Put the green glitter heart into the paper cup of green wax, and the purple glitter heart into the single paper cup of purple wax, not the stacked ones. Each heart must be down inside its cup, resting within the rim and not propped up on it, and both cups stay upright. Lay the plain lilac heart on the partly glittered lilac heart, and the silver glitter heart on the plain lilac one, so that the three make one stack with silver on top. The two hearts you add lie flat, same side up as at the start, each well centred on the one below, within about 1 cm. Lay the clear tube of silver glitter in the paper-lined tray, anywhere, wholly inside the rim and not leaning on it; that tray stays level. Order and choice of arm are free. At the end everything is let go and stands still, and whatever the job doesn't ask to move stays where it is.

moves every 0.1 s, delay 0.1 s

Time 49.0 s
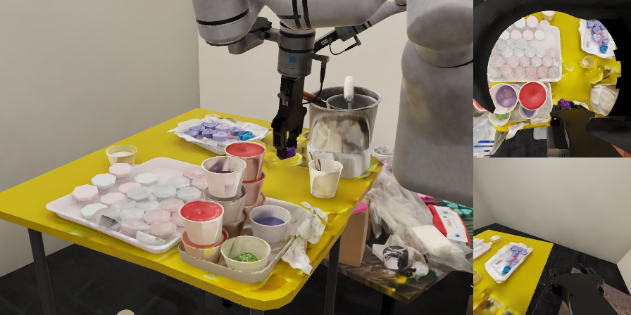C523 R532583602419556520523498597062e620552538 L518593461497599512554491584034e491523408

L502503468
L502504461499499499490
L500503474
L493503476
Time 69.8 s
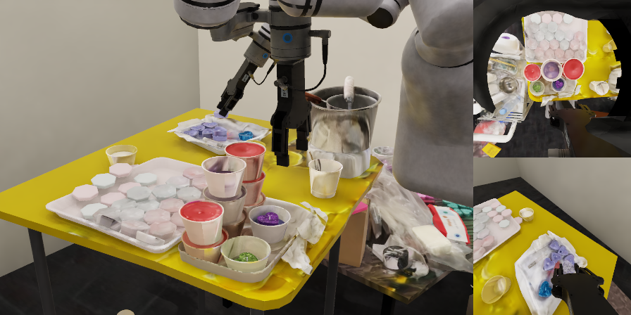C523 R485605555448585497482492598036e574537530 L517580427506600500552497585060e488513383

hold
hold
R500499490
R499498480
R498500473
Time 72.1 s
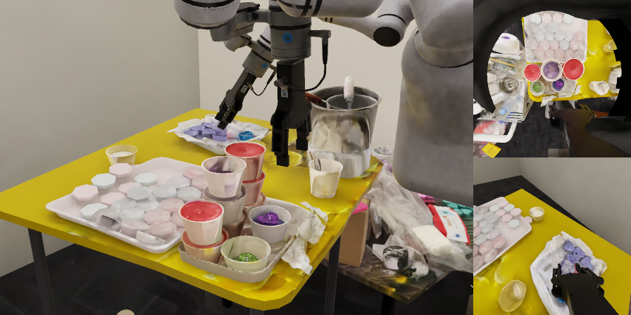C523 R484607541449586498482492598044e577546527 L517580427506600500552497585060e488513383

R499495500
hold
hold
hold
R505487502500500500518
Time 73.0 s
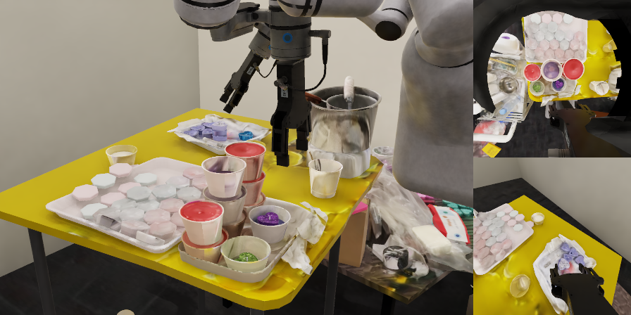C523 R491595544449586498484493598061e581543532 L517580427506600500552497585060e488513383

R524485513499503499500
R519489510
R516492508500502499500
R510496505
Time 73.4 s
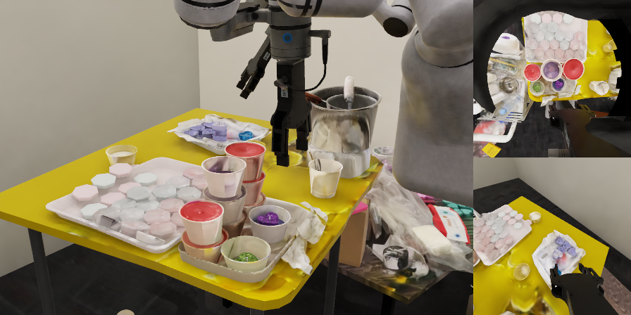C523 R498590548450586498487494599061e586543535 L517580427506600500552497585060e488513383

R507496504
R507496503
R507495504499501500500
R507496503
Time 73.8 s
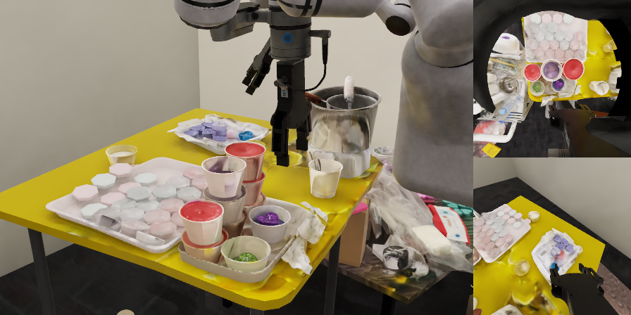C523 R501588550450587499488495599061e588542537 L517580427506600500552497585060e488513383

R507497504
R507497504
R507496503
R504498502
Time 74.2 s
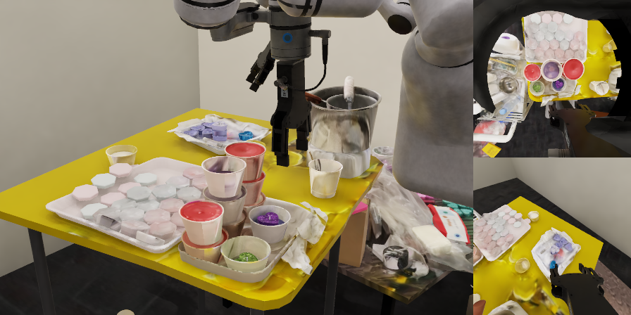C523 R504587551450587498488495599061e589542538 L517580427506600500552497585060e488513383

hold
hold
hold
hold
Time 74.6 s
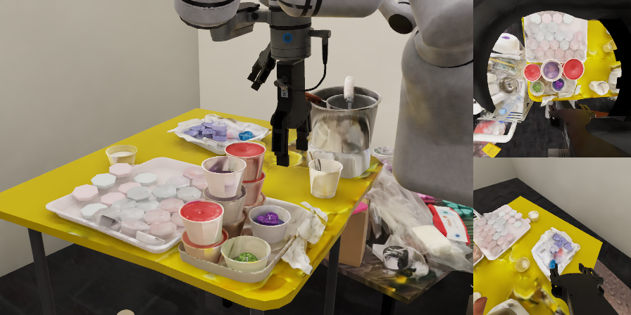C523 R504586551450587498488495599061e590541538 L517580427506600500552497585060e488513383

hold
hold
hold
hold
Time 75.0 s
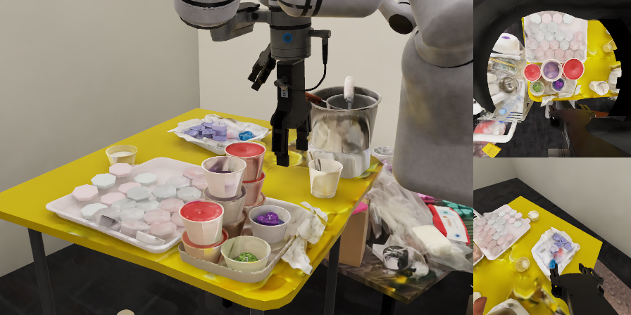C523 R504586551450587498488495599061e590541538 L517580427506600500552497585060e488513383

hold
hold
hold
hold
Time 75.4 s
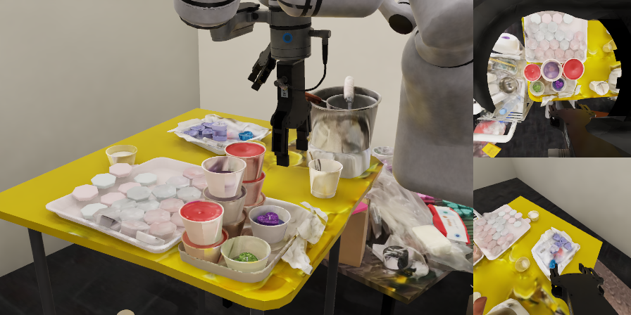C523 R504586551450587498488495599061e590541538 L517580427506600500552497585060e488513383

hold
hold
hold
hold
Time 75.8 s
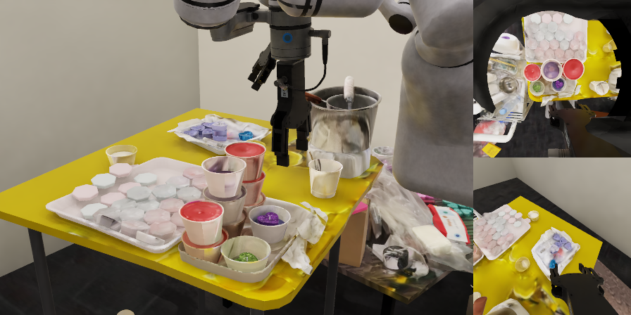C523 R504586551450587498488495599061e590541538 L517580427506600500552497585060e488513383

done
